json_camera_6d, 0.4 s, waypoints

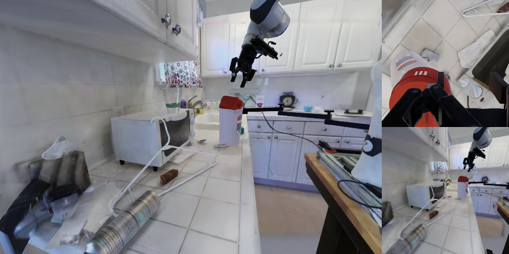R 224 -209 735, -33 94 2, -84 -29 -45, 62. Camera 309, -2 -97 -24
{"arm": {"position": [0.224, -0.209, 0.735], "rotation": [0.421, 0.173, -0.890, -0.843, -0.287, -0.454], "gripper": 0.062}}

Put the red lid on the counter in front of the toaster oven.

{"arm": {"position": [0.258, -0.222, 0.842], "rotation": [0.367, 0.136, -0.920, -0.864, -0.315, -0.392], "gripper": 0.062}}
